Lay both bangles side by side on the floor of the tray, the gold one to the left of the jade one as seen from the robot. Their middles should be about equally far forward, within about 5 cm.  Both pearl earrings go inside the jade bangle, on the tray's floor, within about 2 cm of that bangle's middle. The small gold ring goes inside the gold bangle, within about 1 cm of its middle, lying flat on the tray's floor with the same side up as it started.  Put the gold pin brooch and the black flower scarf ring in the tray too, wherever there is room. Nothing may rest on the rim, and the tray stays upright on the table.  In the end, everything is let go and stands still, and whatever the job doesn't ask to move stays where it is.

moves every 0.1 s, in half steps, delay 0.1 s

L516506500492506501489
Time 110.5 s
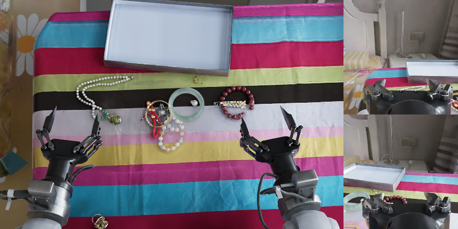C570 R550760343481531593598501519088e571748183 L453754344514525596599497486088e429748183

L532514498484510502490
L552512500478516500493
L564518499474520501500e448496560
L564514501474520501500e379464586
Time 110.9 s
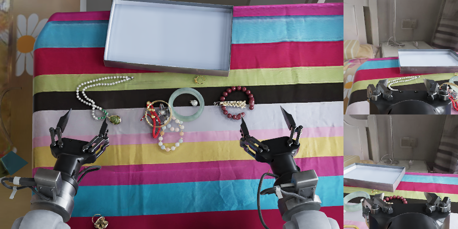C570 R550760343481531593598501519088e571748183 L460758343522539590598495479078e424747190

L564518499472522503500
L564522499473524507500
L562526499473522507500e381398640
L556524500475520507500e418404630
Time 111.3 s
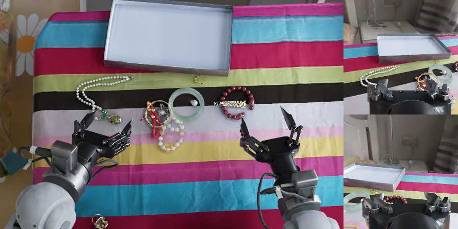C570 R550760343481531593598501519088e571748183 L476764342536559573593487465078e398733214

L542520501479518506500
L535514504482514504500
L527512503486510504500e484446570
L521510504490508503500e486452558
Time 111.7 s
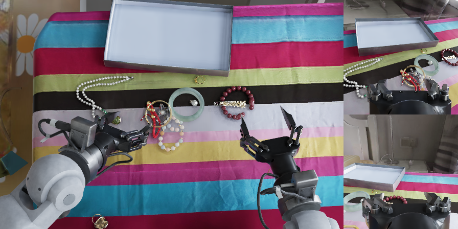C570 R550760343481531593598501519088e571748183 L484767342541568561589484458078e389721231

L516510502492506503500
L512508501492506503500
L514508500492506501500e498472532
L512506503494504501500
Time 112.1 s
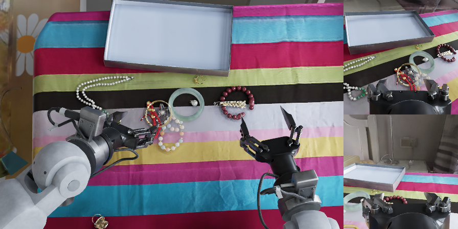C570 R550760343481531593598501519088e571748183 L489769341544573553587481454078e388714240

L510506501494504503500
L514506498494504501500e499472530
L506504501
hold
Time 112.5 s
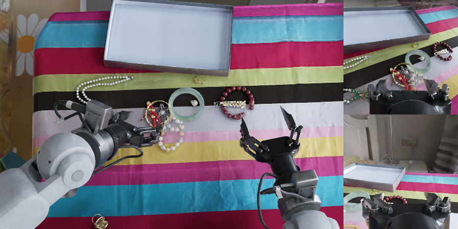C570 R550760343481531593598501519088e571748183 L491769342544574550586480453078e388709245

Le497490506
Le499490506
hold
hold
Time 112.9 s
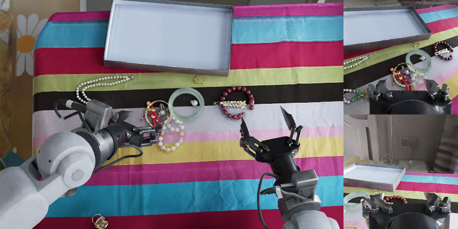C570 R550760343481531593598501519088e571748183 L491770342544575550586480453078e387708246

hold
hold
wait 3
L507508507498498500500
L511518513498496500500
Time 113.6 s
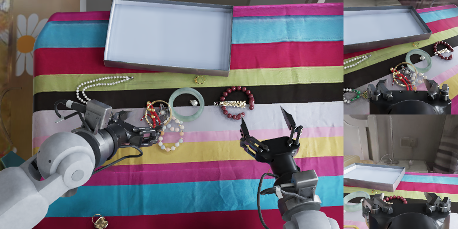C570 R550760343481531593598501519088e571748183 L491770342544575550586480453078e388708247

L518530520500494500500e517496530
L521538524500492500500e520492536
L516536520
L514530517
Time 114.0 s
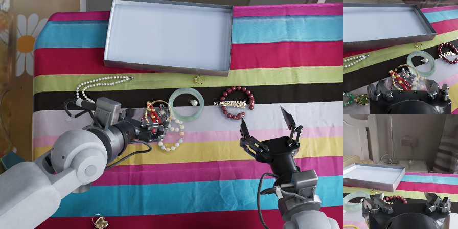C570 R550760343481531593598501519088e571748183 L494776346542575551588480457078e391708251

L509520513e509482525
L507512507e503472526
L500504504500502502460
L500502502500500500460
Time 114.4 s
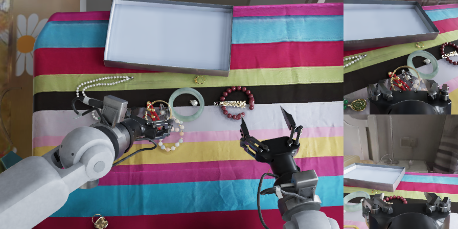C570 R550760343481531593598501519088e571748183 L496779348542575551588480457073e393706256

L500502500500500500460
L500502500500500500460
L500502498500500500460
L500502498500500500460
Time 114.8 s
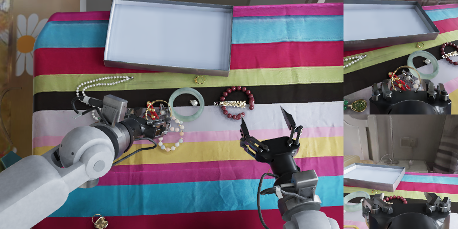C570 R550760343481531593598501519088e571748183 L496779348542575551588479457064e393705256

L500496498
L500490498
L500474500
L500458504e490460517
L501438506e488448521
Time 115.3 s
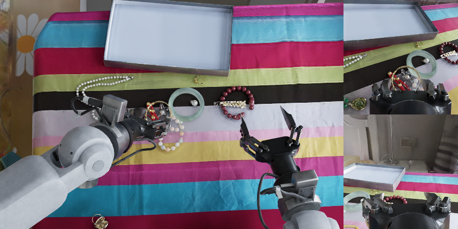C570 R550760343481531593598501519088e571748183 L496777347542575551588479457064e392704256

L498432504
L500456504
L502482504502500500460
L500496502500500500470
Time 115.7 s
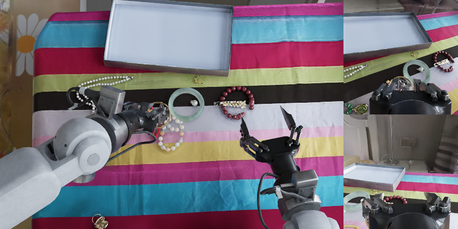C570 R550760343481531593598501519088e571748183 L496767348542575551588479457018e390697258

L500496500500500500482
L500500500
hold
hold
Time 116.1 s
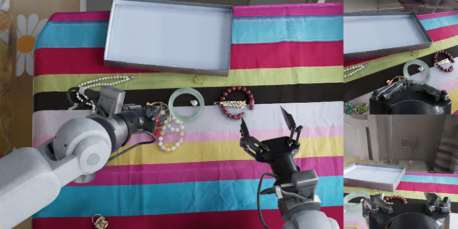C570 R550760343481531593598501519088e571748183 L496767348542575551588480457000e391697259

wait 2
L504500504499502506526
L509502509497504510526
L516502516498504516520
L514504519496504521505e537456558
L515500510497504512500e525446547
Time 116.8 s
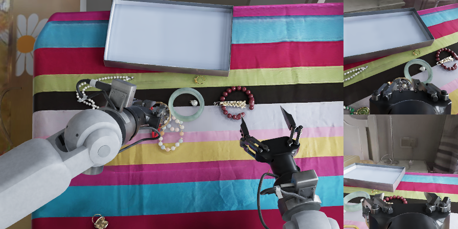C570 R550760343481531593598501519088e571748183 L499769349536581547588487455025e395695265

L504498516499502512500
L503506512498502514500
L511502513497504512500e530460537
L509502511497504512500e530448539
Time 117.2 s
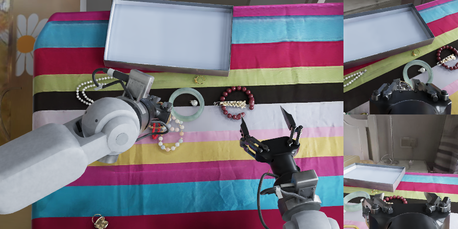C570 R550760343481531593598501519088e571748183 L501769351530584545588493454025e401688273

L506500515500504514500
L508502513500504514500
L505502508499502508500e520472520
Le507476509
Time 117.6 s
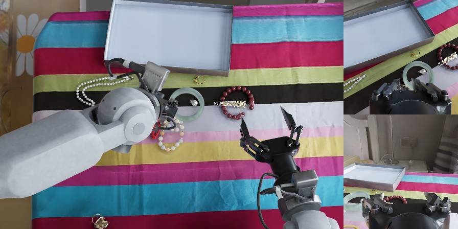C570 R550760343481531593598501519088e571748183 L503770353524587544587500452025e406682278

L496500502
hold
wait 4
L503510506
L505520509
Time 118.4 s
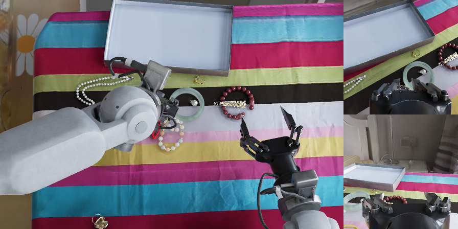C570 R550760343481531593598501519088e571748183 L502770354524587544587501451025e408680280

L508536515e524488515
L510546521e532484521
L504540522
L502534518
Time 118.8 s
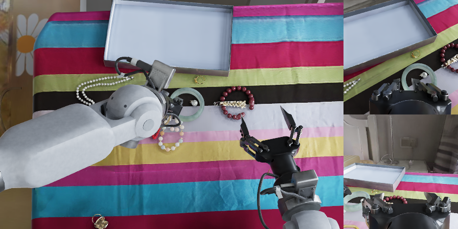C570 R550760343481531593598501519088e571748183 L505776357524587544587500451025e412679282

L503524510
L503516506e517476512
L500506504500500500474e513472511
L494500505502500502474
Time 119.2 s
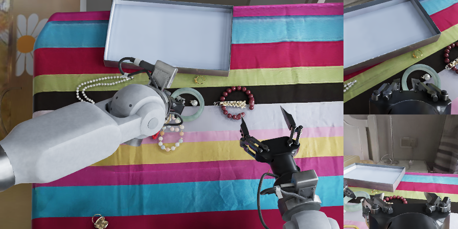C570 R550760343481531593598501519088e571748183 L506781359524587544587500451015e416678284

L496500500500498500485
L498502498500500500490
L498502500500500500490
L500502498500500500490
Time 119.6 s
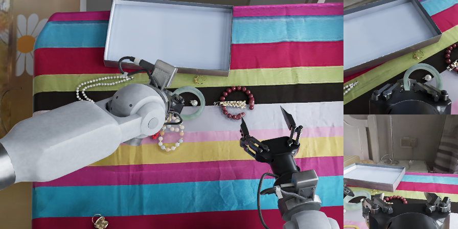C570 R550760343481531593598501519088e571748183 L505781360524586544588501452011e416677284

L500496498
L500490498
L500472500
L500456504e500452504
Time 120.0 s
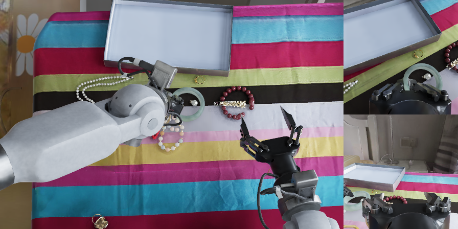C570 R550760343481531593598501519088e571748183 L505780359524587544588500452011e416676284

L503436506e500438504
L501428506
L500454504
L500482504
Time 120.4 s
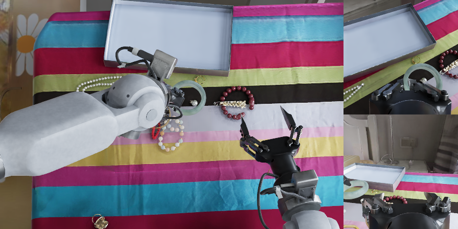C570 R550760343481531593598501519088e571748183 L505768359524586544588500452011e415667284

hold
hold
hold
R500500502498496498460 L500498518
R498502502498492496460 L500498534502500500490
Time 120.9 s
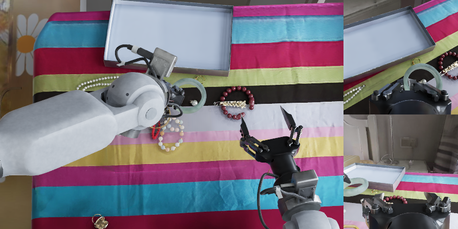C570 R549761343480532593598501521077e573748183 L505768360524587544588500452011e416666285

R501500506497490494460e568488519 L502496554504502498490
R500506504495486494471e579484523 L501498562504502498490e530484513
R496506504493482491483 L498498571506500497490e536482514
R494508505491480491493 L494498571506500499490
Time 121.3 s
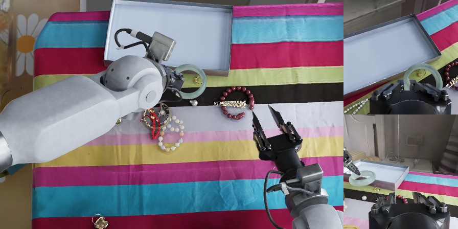C570 R550761343474535590596498528033e583746186 L506767370526585545587500450011e419666286

R497504508493480491500 L494498571506500499490
R499508508493480489500 L496500569506502497490
R499508506491480489500e571472542 L495506567
R499508506491480491500e571468544 L494510569504500500490e546506513
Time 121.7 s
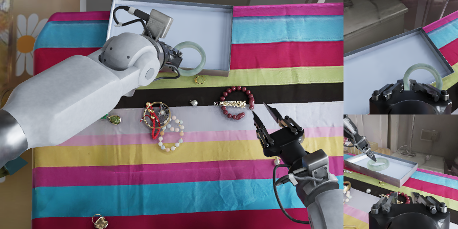C570 R548762345463543583590493544029e595742195 L506767385529583548586500449011e427667289

R499508506493478489500 L497524561e550516513
R496510504491478489500 L492538553
R499508506491480491500 L494548533
R501506508493480491500 L494548515
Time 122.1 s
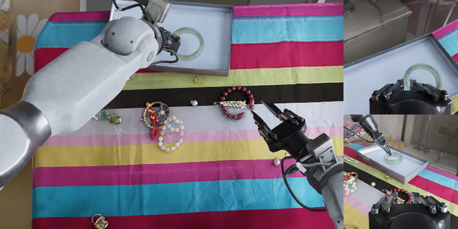C570 R547762346454549574581490558029e607736204 L506773395529582549586501449011e435671291

R501510506491480489500e552460549 L496536504
R501508508491480489500e550456553 L498524502
R503508506493480489500 L502510502502500498514
R503508506493480491500 L502504500502500498513
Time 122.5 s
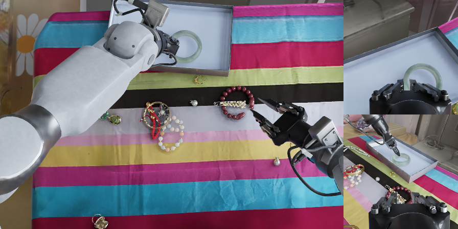C570 R547764347447557563571488570029e615729214 L505778396529582550586501449012e438675291

R503508508491480489500 L500504498500502500510
R503506510491482489500
R503506508493482489500e524460552 L500484500
R505508508493480489500e522458552 L500466498
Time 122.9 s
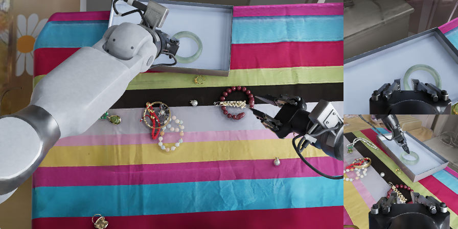C570 R546764348443563553560488579029e619724223 L505778396529582550586500449022e437674291

R505508508491480489500 L501442492
R505506509491482491500 L504432483500498500500
R507504505495490494500 L508454485
R507504507495490492500 L514482466500500500508
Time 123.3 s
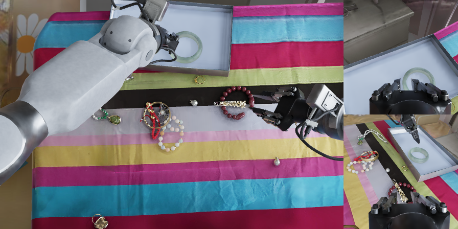C570 R546765350441569542548488587029e621717234 L506767394529582550586501449022e432668290

R502508502493482491500 L512498442500500500508
R503502510493480491500 L520500429500502498506
R503506510493482491500 L520504429
R501506510493482491500 L520506429e477486492
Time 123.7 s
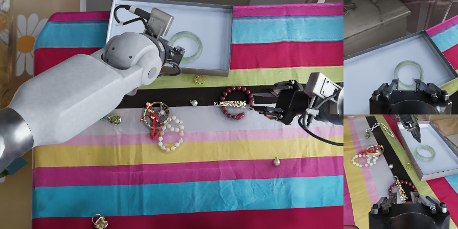C570 R546766350441575530534490593029e620714242 L507768382528582551587501450030e426665289

R503506508491480489500 L518506430e479486492
R503504508491480489500 L514508430500500500500
R503504510493482491500 L514510428
R503506508493482491500e485466550 L516508426
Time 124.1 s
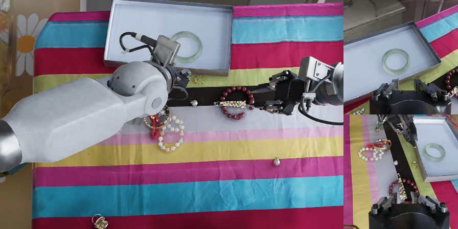C570 R545767351442580518520493598029e617711251 L510769370528581551587501451030e422664287

R503506506491484491500e487464548 L515508434
R505502506493490493500 L511504456
R503504506495490494500 L508504465498500500500
R504506504495490494500 L504504467
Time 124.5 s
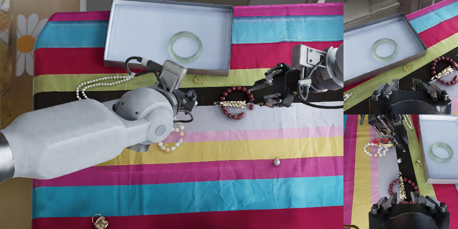C570 R545768352445583508509496599029e614705259 L512770359528582550587500451030e419664286

R502502504495492494500e495472527 L509504469e489514495
R504502502498492496500e500468522 L507504473e490516497
R508502503498494496500 L508502477
R508504503496496496500 L506500483
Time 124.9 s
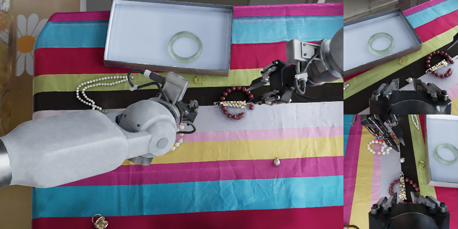C570 R545769352447585503502498600029e612701264 L513771353528582550587501451030e418666286

L504500485
R502500502498496496500e500476514 L502502486
R504502500498496496500e502470516 L502502486
R508500503500496496500 L503502488500498500500
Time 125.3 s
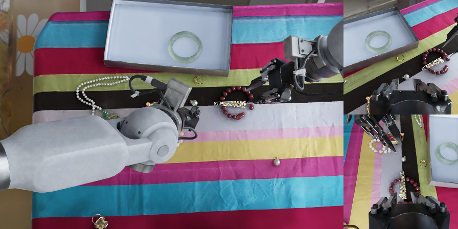C570 R544769353448586499499500600029e611699267 L514771350528582550587500451030e417666285

R510502501 L501502492
R506500499 L504500496
hold
hold
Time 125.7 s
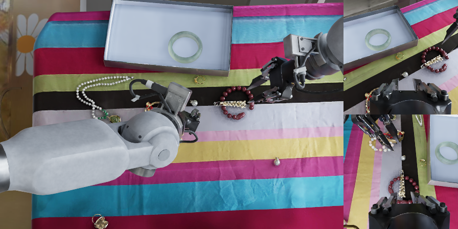C570 R545769353450586499498500600029e611697268 L514771349527582550588501452030e417666285

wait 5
R498502500 L500502502500508500500
R496506500 L500504504500516500500
R490514499 L493508509500524502500
R486520498e499492506 L491508511500532502500
R483526496e497492506 L489508513500534500500
